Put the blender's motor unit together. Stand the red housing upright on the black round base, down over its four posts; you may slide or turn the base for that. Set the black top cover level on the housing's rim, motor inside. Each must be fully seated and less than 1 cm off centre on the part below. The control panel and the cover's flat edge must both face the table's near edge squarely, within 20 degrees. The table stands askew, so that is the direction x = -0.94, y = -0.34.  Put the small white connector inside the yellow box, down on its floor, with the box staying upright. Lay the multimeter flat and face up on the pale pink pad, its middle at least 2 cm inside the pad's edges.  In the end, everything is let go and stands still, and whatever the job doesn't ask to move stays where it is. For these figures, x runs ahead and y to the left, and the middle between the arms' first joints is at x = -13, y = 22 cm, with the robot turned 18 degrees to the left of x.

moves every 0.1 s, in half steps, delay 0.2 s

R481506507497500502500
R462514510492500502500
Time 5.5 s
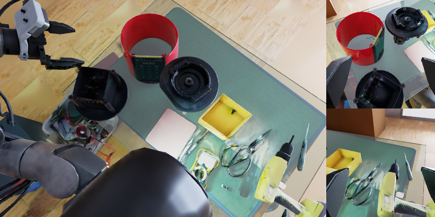C574 R576632232529529591595506468082e524640186 L450613321578556527535496406082e414602267

R439528522482498506500
R427538529476498507500e456498477
R434538529476500507500e466494478
R444534530481500507500
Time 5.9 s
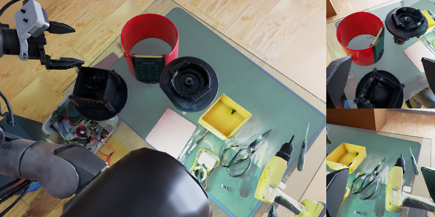C574 R569636234529536589594506467082e520641185 L450613321578556527535496406082e414602267

R463524524487500505500
R473518518491498505500
R472516519491498505500
R471516522491500505500e515452450
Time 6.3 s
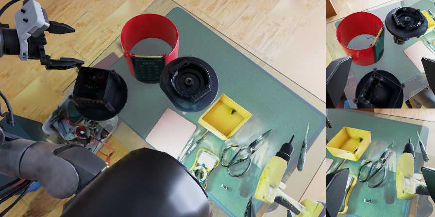C574 R561642237529548583594505465082e516638180 L450613321578556527535496406082e414602267

R465522527489500509500
R465524532489502509500
R463534531484502509500
R459542529479504512500
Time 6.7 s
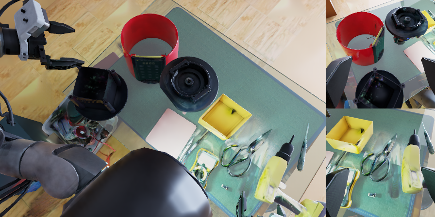C574 R557646240528555578593504464082e519631172 L450613321578556527535496406082e414602267

R461544528479504512500
R462548522477504511500e539522542
R463556517472502512500e537514539
R463560519471502514500
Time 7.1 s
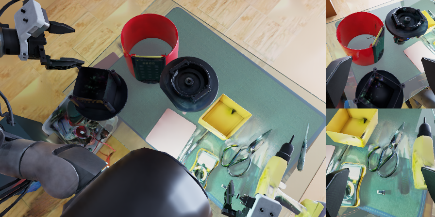C574 R552652245528565571592503460082e527631176 L450613321578556527535496406082e414602267

R452572525468502516500
R445586525462502515500
R433594525459502517500e513526566
R426598524458504515500e503526568
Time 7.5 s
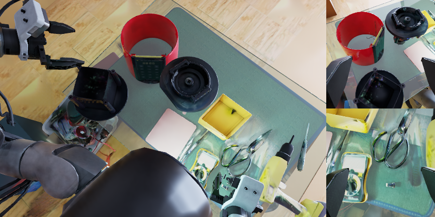C574 R547663250526577558590502457082e532636185 L450613321578556527535496406082e414602267

R430582522465510516500
R431566521473512513500
R455540514482512508500
R472522512490508503500
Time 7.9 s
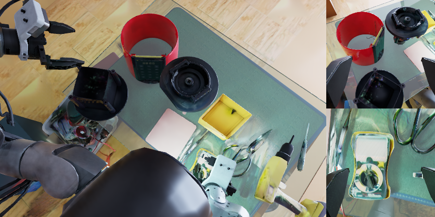C574 R535678254520590539588500453082e532641197 L450613321578556527535496406082e414602267

R492508507495504499500
R497500506
R499496505
R497496506
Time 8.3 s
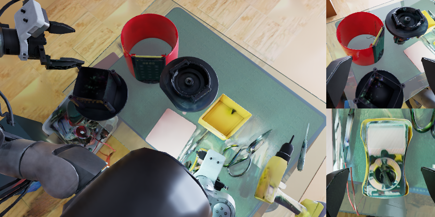C574 R530682255519593531586499449082e528643201 L450613321578556527535496406082e414602267

R496494509
R498494508
R499496505
R498498504
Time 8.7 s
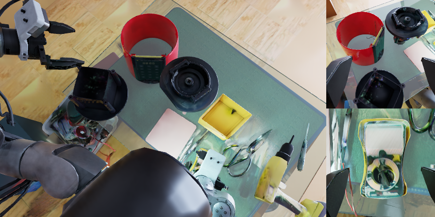C574 R530682255521593531586498449082e528643201 L450613321578556527535496406082e414602267

R498498504
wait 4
R501516502503500501500
R500532504
R508548507
R510556506499504498500
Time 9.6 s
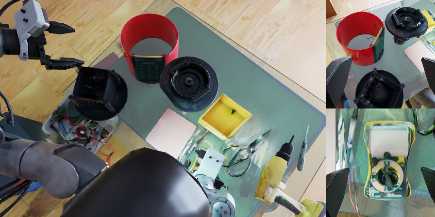C574 R529683257518593533587501450082e528643202 L450613321578556527535496406082e414602267

R511550503
R512538505
R508522502
R507510500
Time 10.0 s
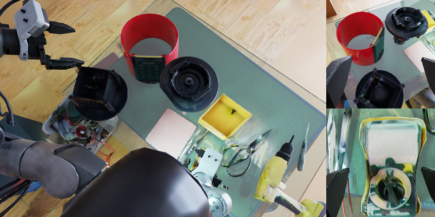C574 R530691258518593533586502449082e528643201 L450613321578556527535496406082e414602267

R504504500499500498460
R504502500499500498460
R503502498499500498460
R503502498499502498460
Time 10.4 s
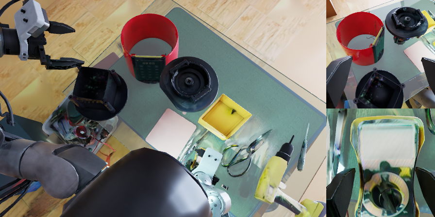C574 R531693258519593533586501449067e528643202 L450613321578556527535496406082e414602267

R499484503499496498460
R497468506499490498460
R482460517500470500490
R469462530501456502490
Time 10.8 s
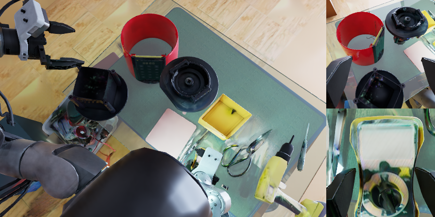C574 R531692258520593532586499450066e528643203 L450613321578556527535496406082e414602267

R454476532501440502490
R441490530499430503490
R430500527498424501490
R432506523496426498490
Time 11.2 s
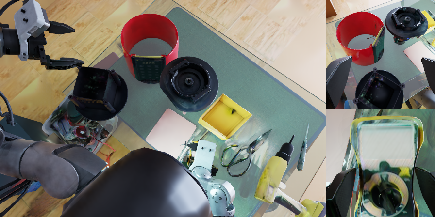C574 R525686264509592538597500475066e532642209 L450613321578556527535496406082e414602267

R426504524497428499490
R425502530497428499490
R438494541499442498490
R453492550499456498490
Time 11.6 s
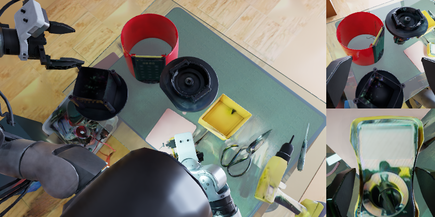C574 R513686269492593537598500521066e537637219 L450613321578556527535496406082e414602267

R477494555500476500490e498458568
R494498557500488500490e495462556
R501518537
R500536521
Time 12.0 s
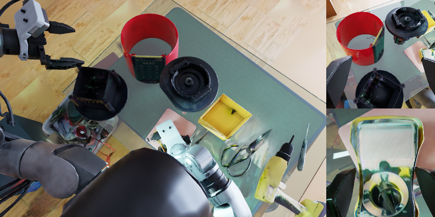C574 R505685278483593533589500546066e537631232 L450613321578556527535496406082e414602267

R504542514
R503538512
R502520511
R503506510
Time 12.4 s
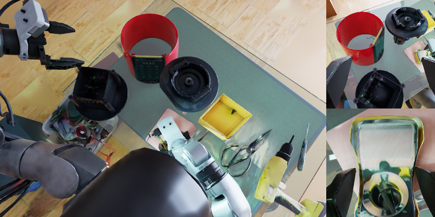C574 R505691280482593531588501547066e535630235 L450613321578556527535496406082e414602267

R505504504502502499516
R504504502500502500516
R505504501499504498513
R505498504
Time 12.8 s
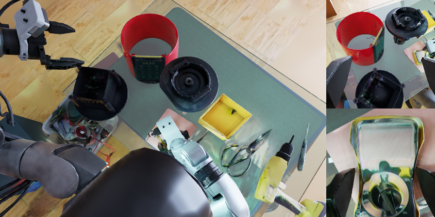C574 R504692281482593533588501547074e535630235 L450613321578556527535496406082e414602267

R503498505
R502498503
hold
hold
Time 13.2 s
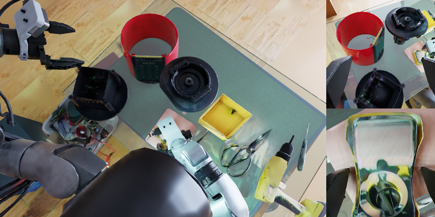C574 R505693281483593533589500546081e534631235 L450613321578556527535496406082e414602267

hold
hold
R498478504 L503514512501488497500
R497456506 L503528526503476494500
R492438509 L510550545502462492487
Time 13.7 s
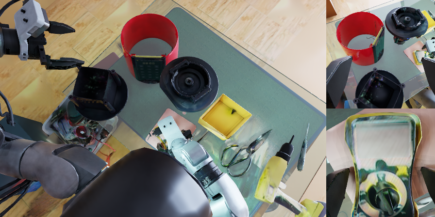C574 R505693281483593533589500546081e534630235 L450613322578556528536496407082e414603267

R492432509 L515566558503452494487
R504438500 L523580575501448497477
R511446491502498503500 L527590582498450501483
R535450473505498504500 L533592589496452505477
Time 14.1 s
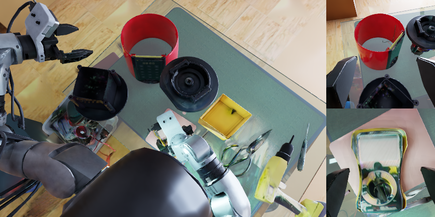C574 R505683283484593533589499546081e536628236 L451621331571550549558497419066e415611268

R556450461507500505500 L539592591495454507485
R568450446508500507500 L538580582492456509487
R568448442511498507500e576454416 L535570572490458510494
R564444439512496509500e572442405 L530556559489460509500
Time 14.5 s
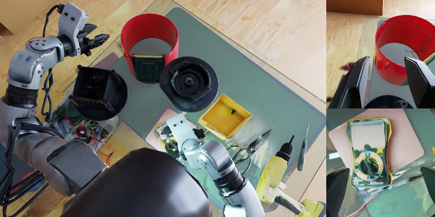C574 R514675278484592536590499544081e543625230 L458635348553550568580497440039e421620277

R554442438513494511500 L526548552489462509500
R551440440516494512500 L522540542487462510500
R561438446517496509500 L521536536484462509500
R557442455516496507500 L514526524488472507500
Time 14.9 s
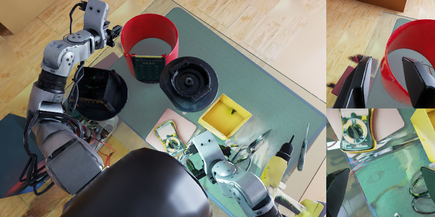C574 R528666266480590540590500544081e555616213 L463644359533556576593497463035e431625286

R551448464515494505500 L509518516490480506500
R534462475511494503500 L504508507496490505500
R526474485508496502500 L507498505
R512484497505498501500 L505494501
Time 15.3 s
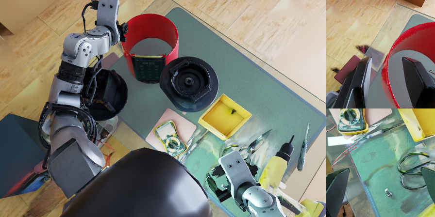C574 R539658256477586545590501544081e556604196 L466649363517563576598498480035e439627292

R510492501 L506490503
R508496502 L506488503
R507498500 L507488505
R509498499 L507488505
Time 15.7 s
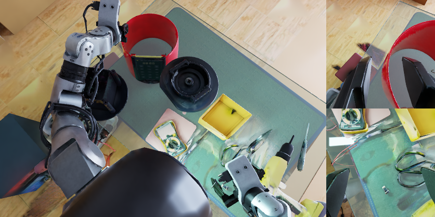C574 R540655255475585547589501545081e555601192 L466650363516564575598499481035e440627292

R509498499 L506490503
R507498500 L501492502
R504500500 L501494502
hold
hold
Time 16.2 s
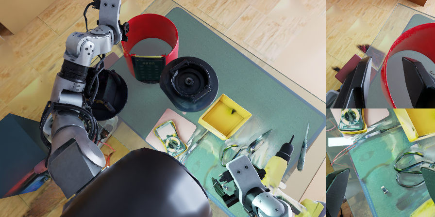C574 R541655255476585547589500545081e555601192 L466649364516563576598499480035e440627293

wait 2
L504518502
L507534505
L506550510
L501558513500498500500
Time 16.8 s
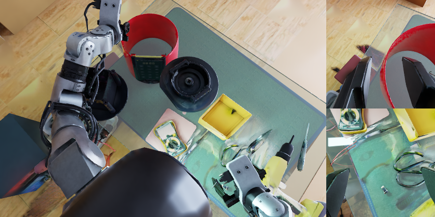C574 R541655255476585547589500545081e555601192 L467650364517563576598498480035e441627292

L499550514
L497540511
L497524506
L499514503
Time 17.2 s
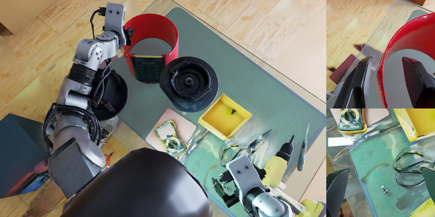C574 R541655255476585547589500545081e555601192 L468658366517563576598497480035e443629292

L500506500501500502465
L500504500501500502465
L497504499501500502479
L499504498499502503493
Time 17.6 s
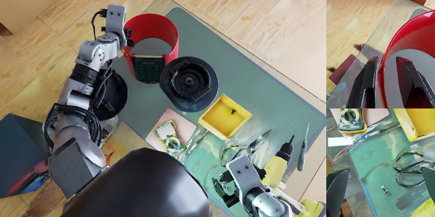C574 R541655255476585547589500545081e555601192 L468660366517562576598497481015e443630292

L499504498499500503493
L499504498498500501493
L490484506500498500493
L483464515
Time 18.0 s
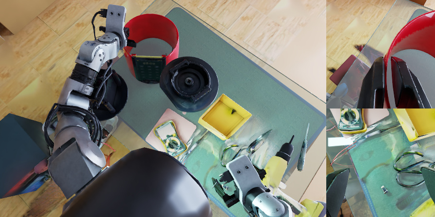C574 R541655255476585547589500545081e555601192 L468660366517562576598497480008e443630292

L461438528502494499493
L445416541505490497493
L437392546508488493493
L429382541505488493493
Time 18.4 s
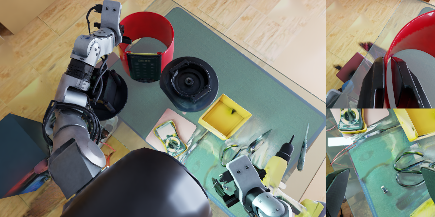C574 R541655255476585547589500545081e555601192 L463656368513565575598501482008e442626294

L431384521501488495493
L438390504500490496493
L457406481
L467416468501500497493
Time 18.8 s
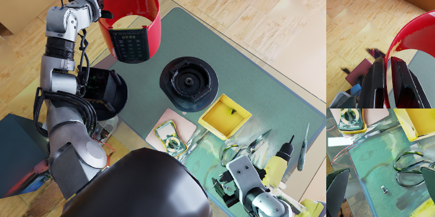C574 R541655255476585547589500545081e555601192 L451637374508563577599499490008e440613298

L485432462504508495493
L499436463507514492493
L503444466509514492493
L504446467509516492493
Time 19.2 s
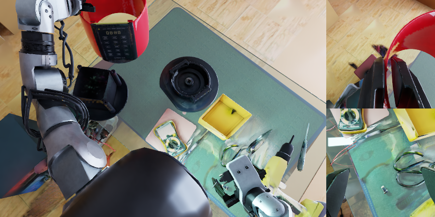C574 R541655255476585547589500545081e555601192 L443627369506566575600502491008e436607296

L502454468509518492493
L499460466508518493493
L494462469510518494493
L492466470510518494493e467494471
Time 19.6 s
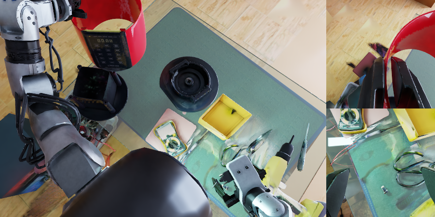C574 R541655255476585547589500545081e555601192 L441624362513566574598500483008e431607293

L491472468509518495493e465494467
L494470469510518494493
L505464469512524488493
L494472469510522494493
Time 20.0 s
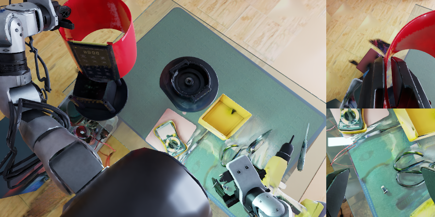C574 R541655255476585547589500545081e555601192 L436624355517567572597501475008e425607287

L480478465510520497493
L481480460510522494493
L476480451509522495493
L474482443510522497493
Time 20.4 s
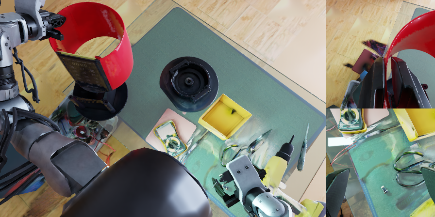C574 R541655255476585547589500545081e555601192 L433623347528566570593498464008e420608280

L476482447508520498493e472490435
L482482453508518498493e478490443
L495480471508514498493
L505482481507512496493
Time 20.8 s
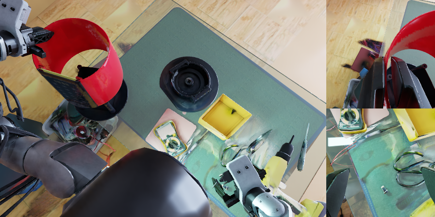C574 R541655255476585547589500545081e555601192 L427623337535565567589498455008e415608270

L505486493505506497493
L501490497
L500490500
L502490499
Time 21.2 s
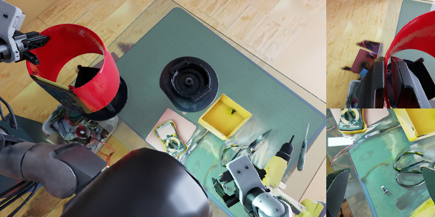C574 R541655255476585547589500545081e555601192 L426622334539563567587498451008e413607265

L500490500
L500490500
L500494500
L503496501
hold
